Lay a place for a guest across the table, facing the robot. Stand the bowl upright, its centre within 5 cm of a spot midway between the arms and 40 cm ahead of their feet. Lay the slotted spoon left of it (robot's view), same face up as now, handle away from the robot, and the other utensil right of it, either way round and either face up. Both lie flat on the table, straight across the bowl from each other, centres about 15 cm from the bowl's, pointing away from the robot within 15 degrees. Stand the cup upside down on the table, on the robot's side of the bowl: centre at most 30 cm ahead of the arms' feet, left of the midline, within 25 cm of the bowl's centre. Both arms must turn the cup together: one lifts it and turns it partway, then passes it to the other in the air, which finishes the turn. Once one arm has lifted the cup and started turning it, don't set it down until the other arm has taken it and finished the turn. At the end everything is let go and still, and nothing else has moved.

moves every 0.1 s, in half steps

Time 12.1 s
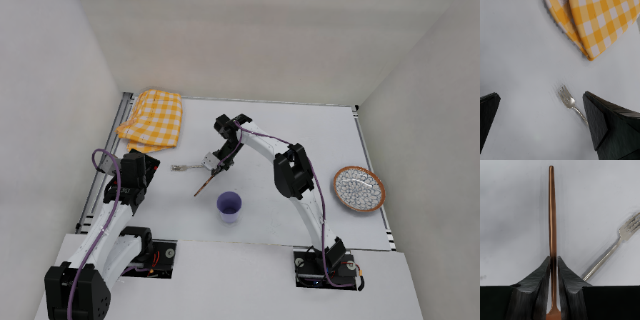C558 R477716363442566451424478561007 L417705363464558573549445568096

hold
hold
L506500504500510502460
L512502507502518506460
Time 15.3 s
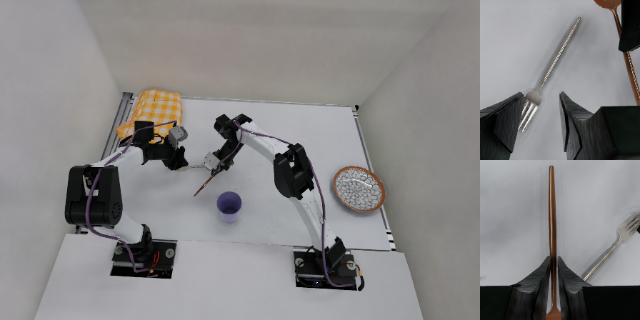C558 R477716363442565451424478561007 L451712381568562540555493417042

L550496497507568510500
L550498493505568510500
L547502489502564508500
L543506488500558506500
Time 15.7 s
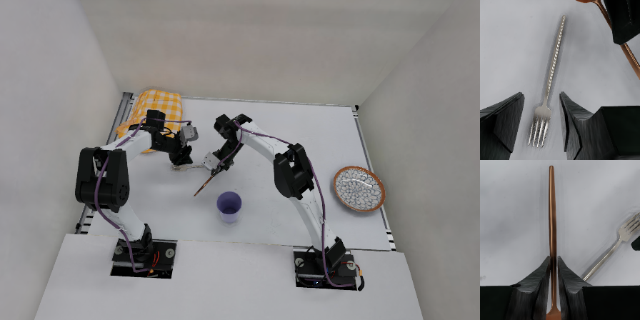C558 R477716363442565451424478561007 L457714383571568521529499404042

L533502484500544502500
L525504481498532498500
L517504481498520494500
L515506487498514492500
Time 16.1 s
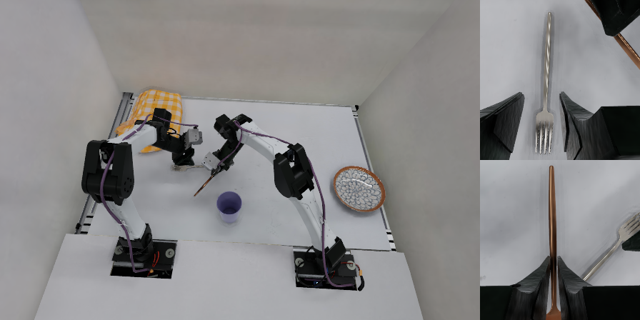C558 R477716363442565451424478561007 L458716382570570512516500401042

L518508491498512492500
L518510493498510492500
L518508493498510492500
L518504493498508492500
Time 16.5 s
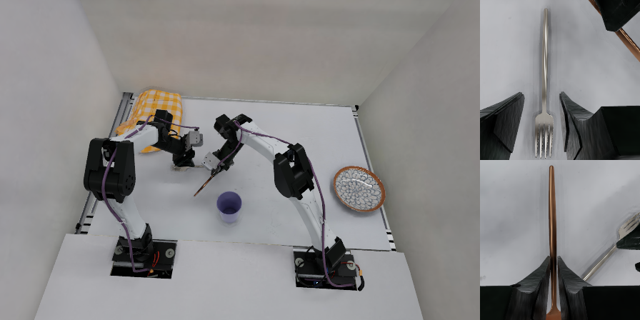C558 R477716363442565451424478561007 L459718382570571509513500401042

L518498495498506492500
L516494495497506490500
L516494495497506490500
L516494495497506490500
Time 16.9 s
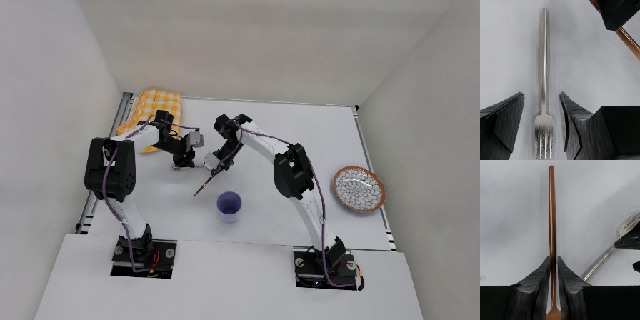C558 R477716363442565451424478561007 L459719382570571508512500401042

L516492495497504490500
L514490497498504492500
L512490497500502492500
L510492497
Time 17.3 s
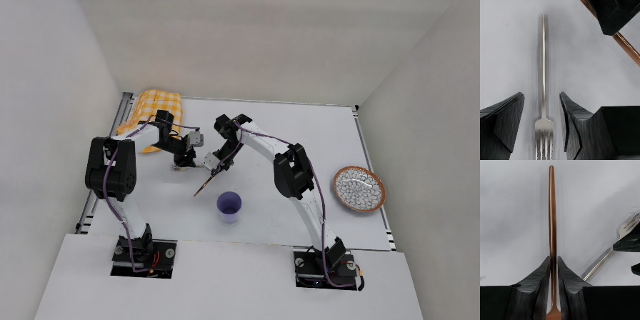C558 R477716363442565451424478561007 L460718382572569507511499401042

L506496496
hold
hold
hold
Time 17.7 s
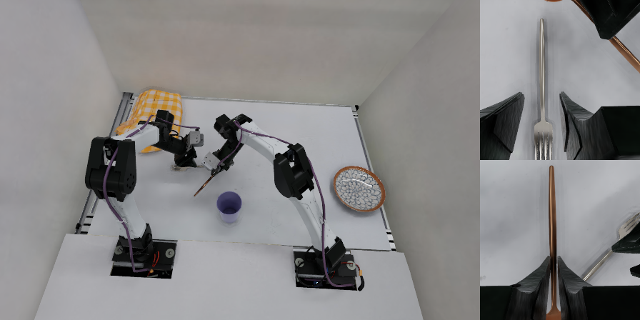C558 R477716363442565451424478561007 L461718382574567507510499401042

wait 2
L495516510500500502500
L493532522500502502500
L493548524
L493556526
L495542524
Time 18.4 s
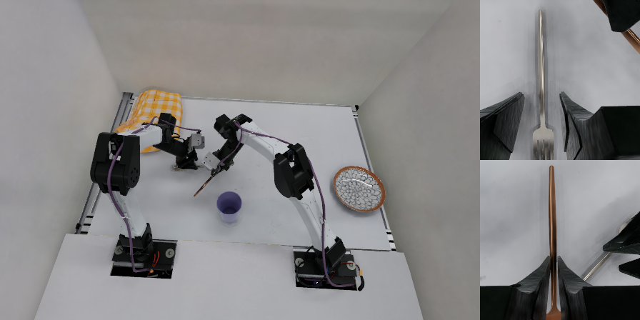C558 R477716363442565451424478561007 L461724383573568504509496401042

L495528520508502500500
L495522514506502500500
L494522508
L494524504
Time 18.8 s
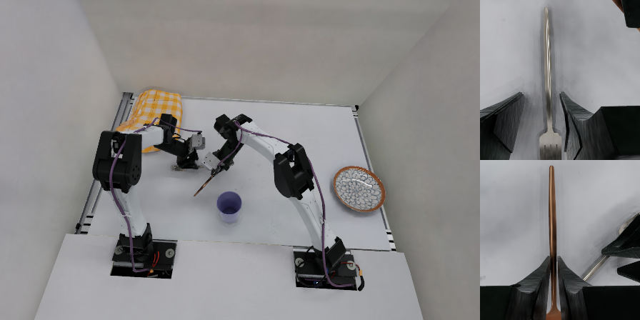C558 R477716363442565451424478561007 L461727384573568505508498400042

L494522504
L494524502
L494526500
L494526498
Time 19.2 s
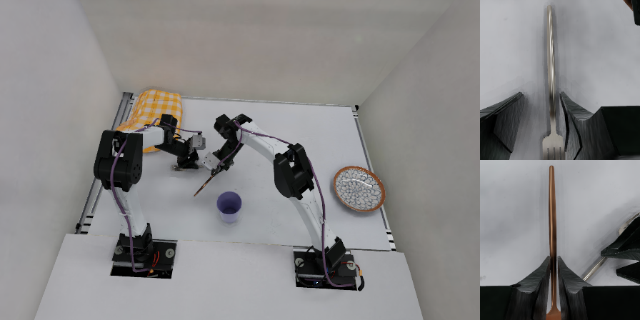C558 R477716363442565451424478561007 L461728385573568505508499400042

L494528496
L494528494
L494528494
L494524494
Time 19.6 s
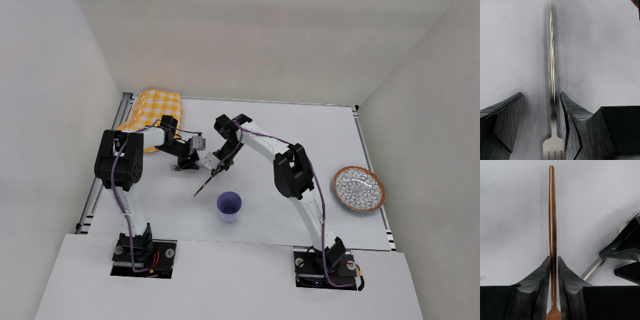C558 R477716363442565451424478561007 L462729386574567506508500400042

L492524494
L492524492498500502460
L492524492496500504460
L490524495498498504470
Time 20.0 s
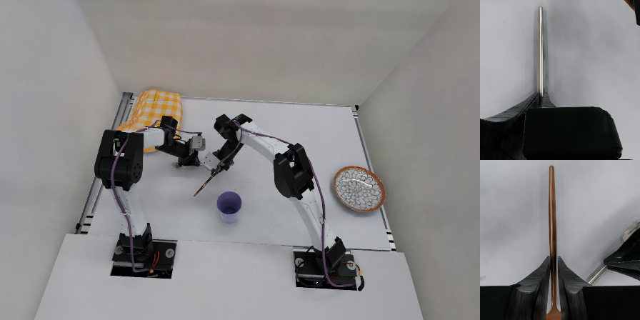C558 R477716363442565451424478561007 L462729385575566505507500400007

L488524497498498506493
L488524497498498506493
L488524497496498508493
L488504495496498508493
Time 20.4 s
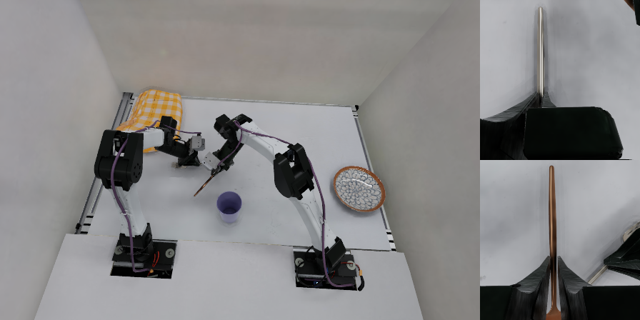C558 R477716363442565451424478561007 L462729385576565506508500400007

L488486497496498508493
L488464497496498508493
L488444497498498508493
L488422499498498508493
L490402507504498508493
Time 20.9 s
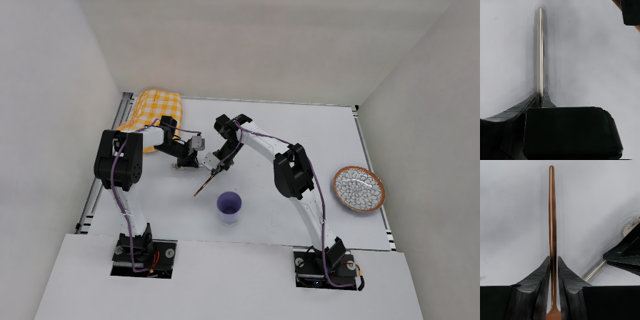C558 R477716363442565451424478561007 L461727383575567502508494400007

L493408514508500506493
L495426514510500503493
L494450508508500504493
L494462504506498504493
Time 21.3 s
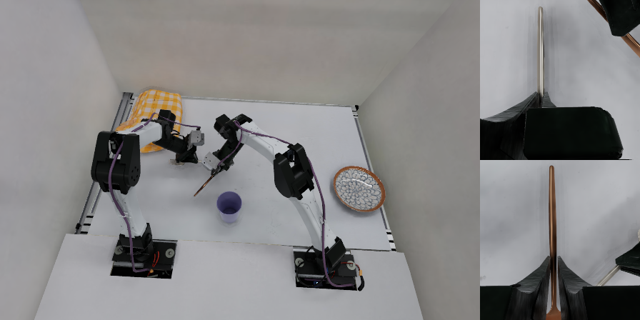C558 R477716363442565451424478561007 L461721384574567502507495400007

L494462508508498504493
L495462510508498504493
L497464510508498504493
L497470512506498502493
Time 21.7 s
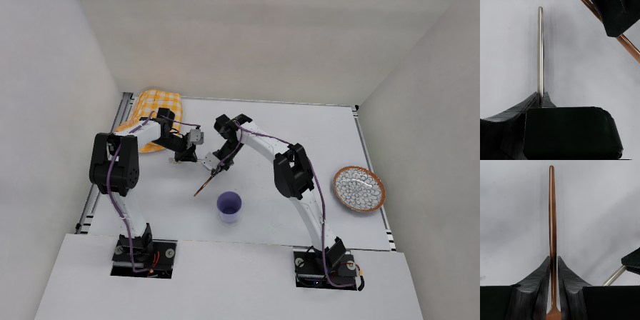C558 R477716363442565451424478561007 L461718384573568504508498400007

L498484508
L498498504
L500506500
L500506500
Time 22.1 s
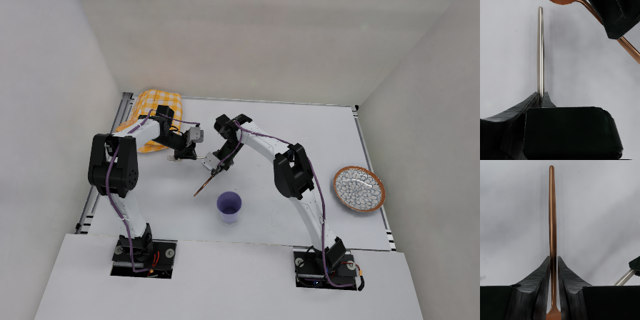C558 R477716363442565451424478561007 L461716385573568505508499400007

L500504500
L500504500
L500504500
L500504500
L500504500
L500504500
L500504500
L500504500
L500504500
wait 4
R498500502500510502494 L475498491500492500493
R496500506498518502494 L453490483500484500493
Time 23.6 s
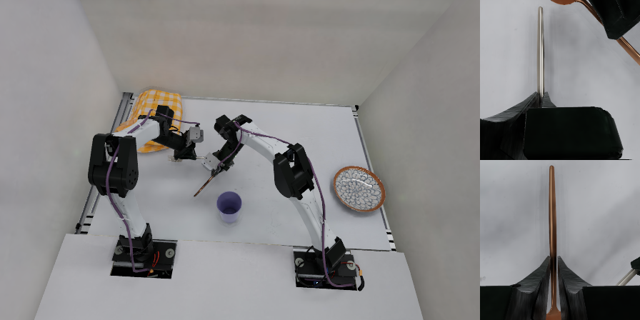C558 R478718363442565451424479562007 L459717385573568506510498400007

R495496512498526502494 L428484472500476500493
R483472525502534506494 L418474461502472500493
R478460529505536510494 L422464460506474500493
R478458531505538510494 L424464458506474500493
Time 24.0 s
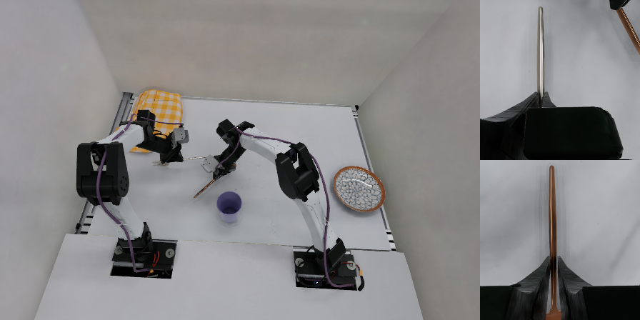C558 R478721362438565457432483572007 L446714381571568517525499403007

R476464535505540510494 L423470456502474500493
R478470535502540508494 L421476450500474500493
R480472531504532506494 L445482457498482500493
R480472535504534506494 L449482455498484500493
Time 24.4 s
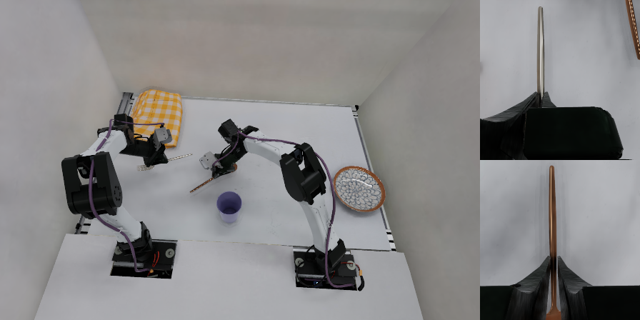C558 R477720364431563465445484582007 L433710378567568529540499408007

R482470537506536506494 L447482453500484498493
R484474537506540504494 L431482448498480498493
R484470535508534504494 L447484455500484498493
R480468539508536506494 L453482455500486498493
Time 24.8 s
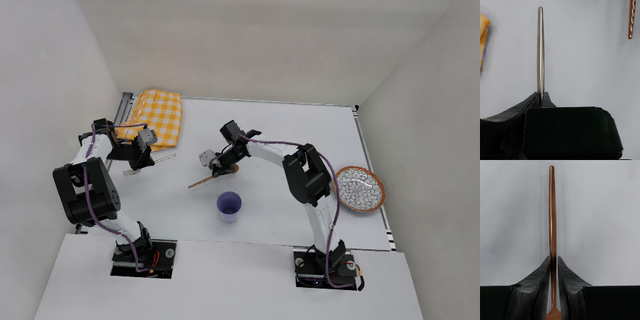C558 R476720366427563475457486589007 L422708374562569537552499414007

R478468539508540506494 L455482452500486498493
R480470537508540506494 L447480451500484498493
R476468539508548506494 L445480453502482498493
R470464544508554508494 L455480456502486498493
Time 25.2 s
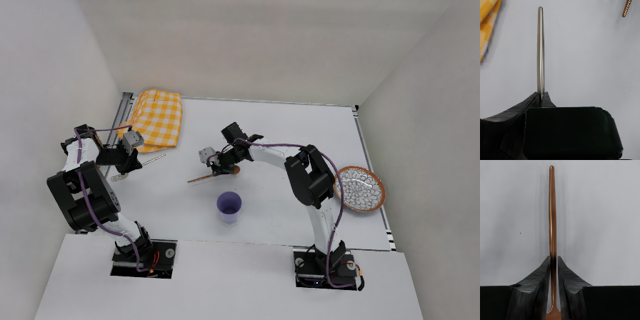C558 R476721368424564486473489596007 L411706369557569544562499421007

R469464546506560508494 L478482467502494498493
R469460552506564508494 L497484478
R469458556507566510494 L513486487504506498493
R471458558509568510494 L514486493506506498493
